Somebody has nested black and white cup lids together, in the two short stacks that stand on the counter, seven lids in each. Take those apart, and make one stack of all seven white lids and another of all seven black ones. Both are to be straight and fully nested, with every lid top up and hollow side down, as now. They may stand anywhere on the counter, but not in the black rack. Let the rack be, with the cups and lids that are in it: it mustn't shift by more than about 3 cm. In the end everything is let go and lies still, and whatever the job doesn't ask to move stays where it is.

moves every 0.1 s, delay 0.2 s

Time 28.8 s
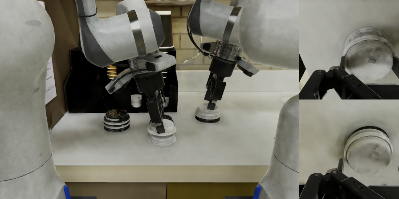C520 R548578445476597502490500401087e562431364 L508580407524597497510501600075e461426348

hold
hold
hold
hold
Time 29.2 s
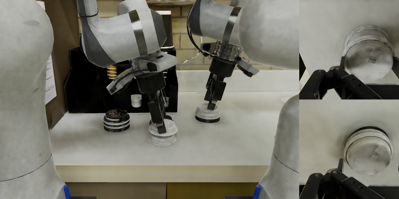C520 R548578445476597502490499400087e562431364 L509580407524597497510500599075e461426348

hold
hold
hold
R499504502 L500504502
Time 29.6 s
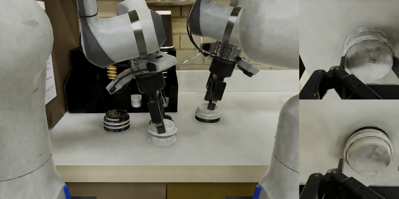C520 R548578445476597502490500400087e562431364 L508580407524597497510500600075e461426348

R499509505 L499508504
R499512505 L499512504
R499513504 L500515505
R499510503 L501514504
R499506502 L503513503
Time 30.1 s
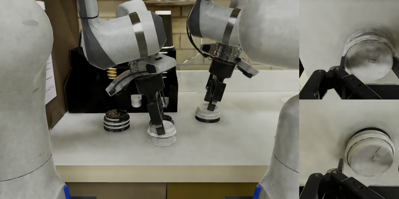C520 R548580445476597502490500400087e563432365 L508581407524597497508501600075e463427349

R499503502500500500460 L503509503501503500514
R499501502500500500460 L503505503501503500512
R499501501500500500460 L503502503501503499512
R499501501500500500460 L503501503501502499508
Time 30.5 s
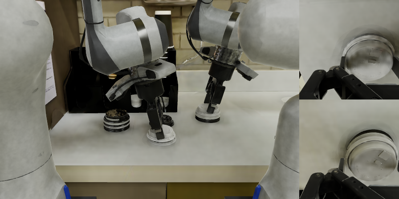C520 R548582446476597502490499401080e563433367 L507585408523597497508501600077e466428351

R499501501500500500460 L503500502
R499501501500500500460 L502500502
L502500502
L502500502
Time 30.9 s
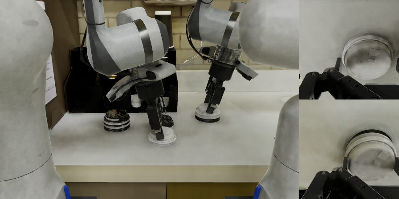C520 R549582446476597502490500401075e563433367 L508585408524597497508501600087e467429352

L502500502
L502500502
L501500502
R500491497 L499492500
R500481494 L497484499
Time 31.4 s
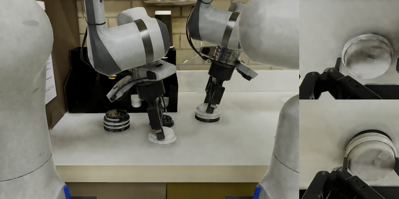C520 R548582446476597502490500401075e563433367 L508585408524597498509500600087e467429352

R497470491 L495474499
R495460487 L493465499
R484462476 L483462502499495499500
R474467466 L473461503498492499500
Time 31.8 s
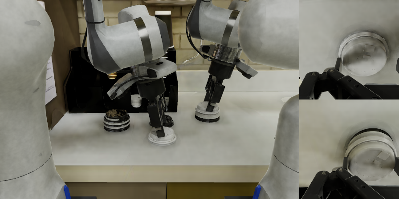C520 R548579447476597503491501400075e562432365 L508583410523597499511499599087e465428351

R473476463 L472468500497492499500
R469484458 L469475500497491499500
R468488457 L468482501497491499500
R466491456 L466486503497490500500
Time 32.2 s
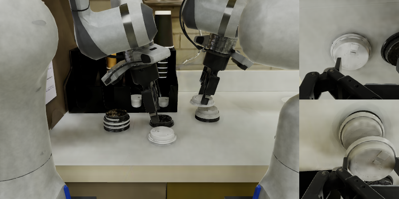C520 R543573443476597503492501400075e560429358 L504575415523597501507497600087e458426347

R476492466500503501490 L474490499497493500500
R476492467501503501490 L475492500497493500500
R475492467501504501490 L474494501497492500500
R470492463501504501490 L470495504496491500500
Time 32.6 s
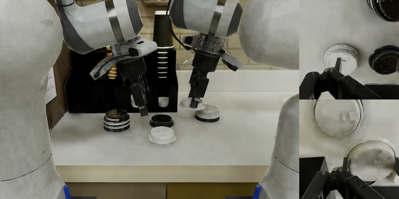C520 R532572434476597501493499400075e557426352 L495572419524597503498497600087e452424344

R477492470501503500490 L476495500496493500500
R477492468501503500490 L475495502497493499500
R476492467501503500490 L475494504497492499500
R472493463501504500490 L472494507497492499500
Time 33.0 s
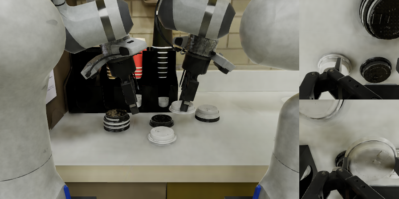C520 R523572426476597500493499400075e554425347 L487572423524597505490498599087e451424345

R479493469502504500490 L478494505497493499500
R479495469502503500490 L479496506497494499500
R482496471502503500490 L480498505497495500500
R483497472501503500490 L480500505497495500500
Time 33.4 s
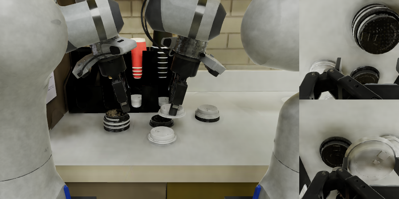C520 R514572418476597500493499400075e552425342 L480571426524597507482498598087e449424345

R488497477501504500490 L484501503497496500500
R493502482501504500490 L488505501497498500500
R497505487501504500490 L492508500497499500500
R499508489501503500490 L494510499497499500500
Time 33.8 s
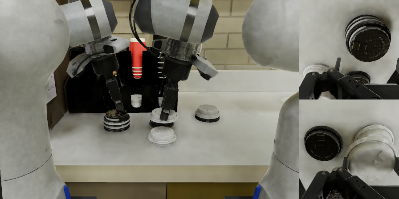C520 R507572411476597501493499400075e550424340 L474571429523597508477497597087e449425346

R499509490500503500490 L495510500497499499500
R499510492 L496509500
R500510494 L497509500
R501510496 L498508499
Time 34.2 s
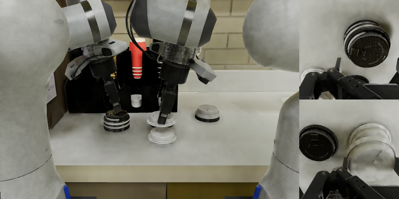C520 R506574409477597502492500400075e549425340 L473573429523597507476499597087e450425348

R501510496 L499508499
R501509497 L500507499
R500506498 L500505499
R500503498 L501503499
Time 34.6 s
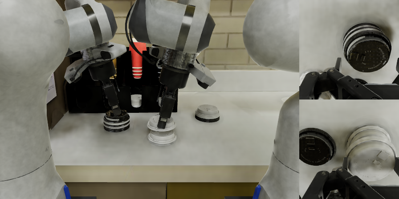C520 R506577409477597502491499400075e549425343 L472575429523597507475499597087e451426350

L501501499
hold
hold
L502500499
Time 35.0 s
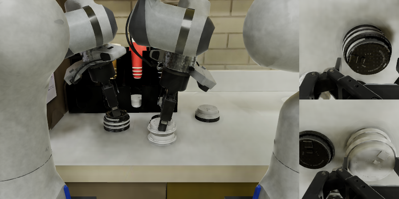C520 R507579408477597501491499400075e549426345 L472577430523597506475500597087e452426352

L502500499
L502500499
L502500498
L501501498
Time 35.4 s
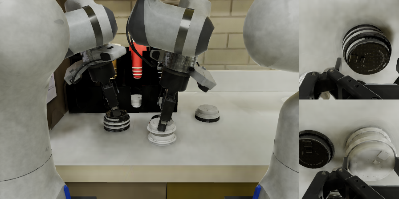C520 R506579408477597502490499401075e548426345 L472577430523597506475500597087e452426352

L501501498
L501501498
L502500498
R500503501 L502505500
R500506503 L502510502
R500511502 L501512502
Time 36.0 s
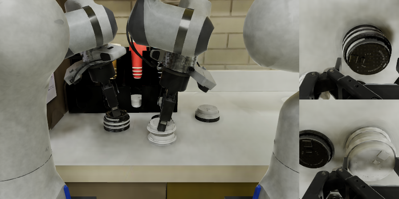C520 R506579408476597502490499401075e548426345 L472577430523597506475500597087e452426352

R499515501 L501513502
R499517501 L501510502
R498517501 L501506502
R497514501499500501514 L500502502501500501460
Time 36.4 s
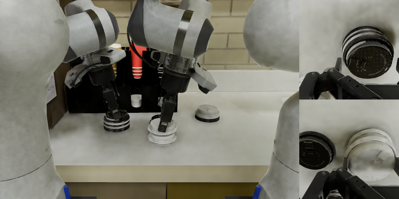C520 R507579408476597503490501401075e548426346 L472579430524597506475501597087e454427354

R497510501499500501512 L500500501501500501460
R498507502499500501512 L500500501501500501460
R498505502500500500508 L501500500500500500460
R499504502 L501500500500500500460
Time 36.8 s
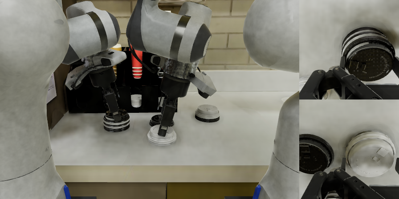C520 R507582408476597503490500401079e547427350 L472581430524597505475501597076e455428356

R499504502 L500500500500500500460
R500505501
R500505501
R500505501
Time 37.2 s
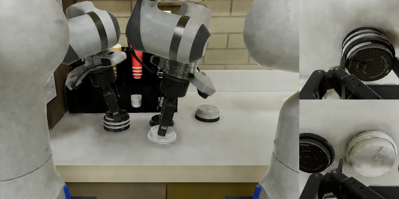C520 R506583408476597503490501401087e547427350 L472580430524597505475501597076e455428355

R500505501
R500504501
R500496499 L500491497
R501486498 L499482495
R504476501 L501472495
R507467502 L504463493
R520469510 L514465492
R533474518 L523470491
R537483517 L523479491
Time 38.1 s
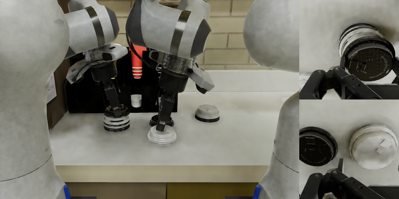C520 R505578410475597504491502400087e548426347 L473576432522597506477499597076e453427353

R541491520497501499500 L527487492
R540496522497500499500 L530493493
R540498527497499499500 L532495496
R531499521497499499500 L525496499
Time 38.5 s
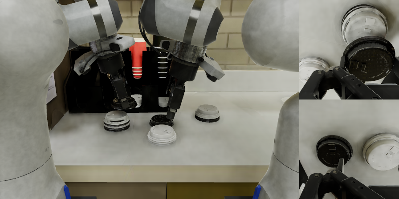C520 R514573417475597505489503401087e551425342 L480570432524597507476499597076e451425348

R530501523496499500500 L525497502
R531504525496499500500 L526499503
R536504529496498500500 L530501504
R530505523496499500500 L524501503
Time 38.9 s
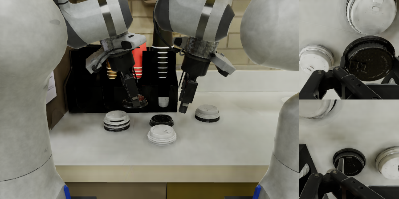C520 R522572423476597506489503401087e553425344 L487569432525597507477499597076e452425348

R532506524496499500500 L525502504
R533506525496498500500 L526502504499498502490
R538505528497498499500 L529501504
R531505521497498500500 L523501503
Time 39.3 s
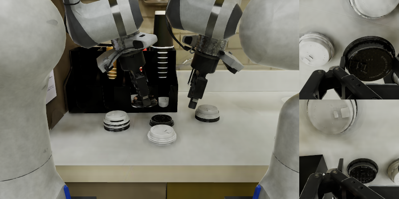C520 R532571432476597506488503401087e556426349 L496569433525597506477500597076e455426350

R532507522496499500500 L523504504
R531509520496498500500 L521506505
R530509520496498499500 L521507505
R526513516496498499500 L517513505
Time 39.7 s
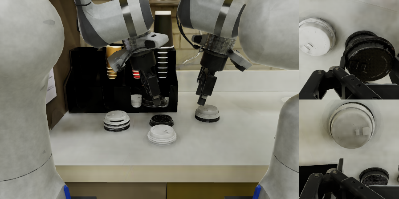C520 R540572440475597506488503401087e559427354 L504569433525597506477500597076e459427351

R520516510496498499500 L512517504
R515517505496498500500 L508519504500497501490
R512515502496498500500 L505516503
R511513501497499499500 L503514503
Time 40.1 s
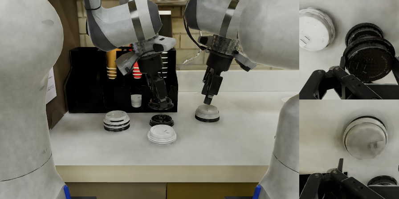C520 R545573445476597506489503401087e561429359 L508572434524597506478500597076e462428354

R510512500497499499500 L502511503
R509511499 L501510503
R509511499 L500509503
R510512500 L499509503
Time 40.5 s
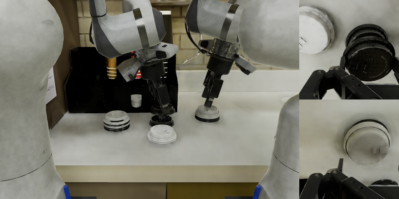C520 R546576446475597504489501401087e561430362 L510577434523597505476500597076e466430358

R510511500 L499508503
R510510500 L499506503
R510508500 L499503503
R509506500 L499501503
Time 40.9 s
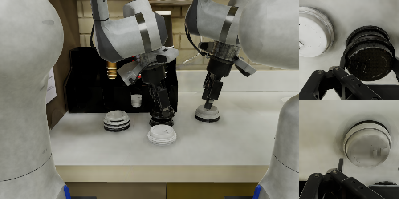C520 R546578445475597503489501401087e562431364 L510579434523597506476500597076e467432359

R509505500 L499499503
R509505500 L499499503
R509505499 L499499502
R509505499 L499499502
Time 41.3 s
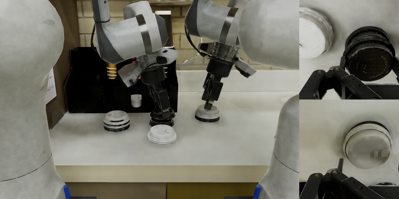C520 R546579446475597503489501401087e562431364 L510580434523597506476500597076e468432360

R509505499
R509505499
R509505499
R509505499
R507504500
R503502500
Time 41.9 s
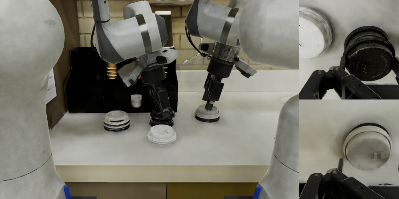C520 R547579445475597503490500401087e562431364 L510580435523597506475500597076e468432360

hold
hold
hold
hold
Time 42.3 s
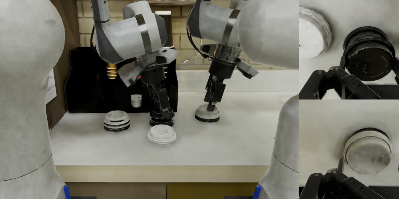C520 R548580445476597502490500401087e563432365 L510580435523597506475500597076e467432360

R500502502 L499504500
R500505505 L498507500
R500508505 L498512500
R500510504 L499515500
R500510503 L500515501
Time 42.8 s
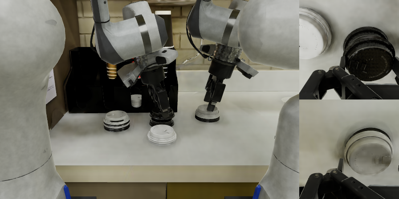C520 R548580446476597502491500400087e563432366 L509581435523597506476500597076e468432361

R500510502 L501514501
R500506502500501500460 L501510502500500500514
R500504501501501500460 L501506502500500500512
R500501501501500500460 L501502502500500500512
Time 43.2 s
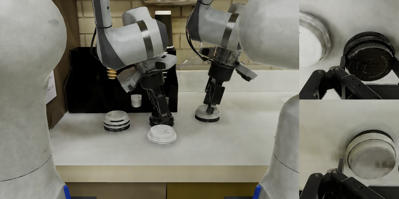C520 R548583446476597502490499400086e563434368 L509584434523597506476500597076e469434363

R500500501501500500460 L501501501500500500507
R500500501501500500460 L500500501
R500500501501500500460
hold
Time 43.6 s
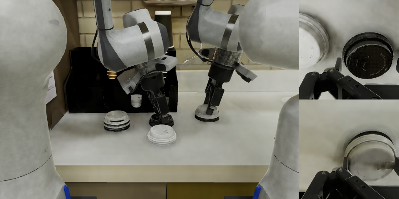C520 R548583447476597502490499400075e563434369 L509585435523597506476500597087e470435364

hold
hold
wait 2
R499490497 L499489499
R500480494 L499478498
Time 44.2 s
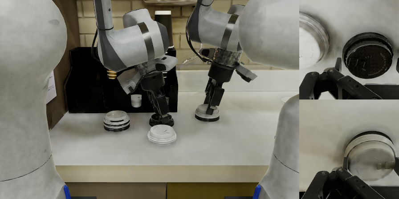C520 R549583447476597502490500400075e563434369 L509585435523597506476500597087e469434364

R497468491 L496466497
R494458487 L494456494
R483460475 L485459488
R474466465 L476466483497498499500
R472475462 L474477480497498500500
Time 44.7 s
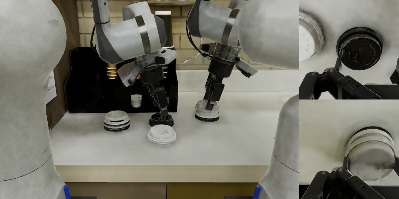C520 R548578448476597504491502400075e562432365 L509579438523597508477498597087e467432361

R466484458498502500490 L471486479497499500500
R464489457498503500490 L469491480
R462491457498503500490 L466493481
R472492467499503500490 L473494483
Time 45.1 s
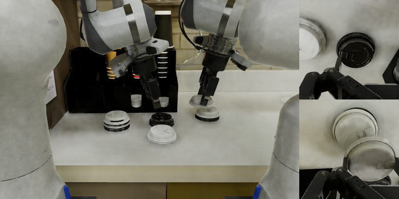C520 R542573442476597503492501400075e560428357 L503573437524597508476498597087e462429356

R472492468500503500490 L473493483
R471492467501503500490 L473493483
R467493463501503500490 L469493483
R474493470501503500490 L475493484
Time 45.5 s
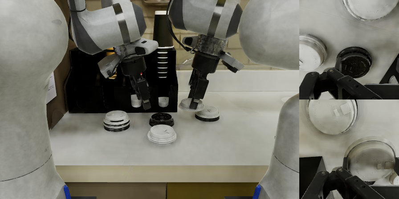C520 R532572433476597501493499400075e557426352 L495573436523597508474498597087e459428354

R473492468501503499490 L474493484
R473492467501504499490 L474493483
R468492463501504500490 L470493483
R475492468501504500490 L476493483
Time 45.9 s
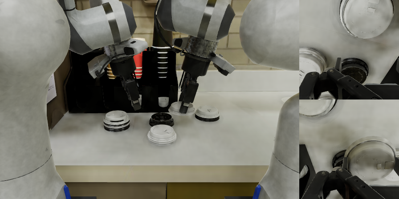C520 R522572424476597501493499400075e554425346 L486573435523597508474498597087e456427353

R477494469501503500490 L477494484
R480495473501503499490 L480495484
R481496474501503499490 L481496484
R482497477501503500490 L483497484
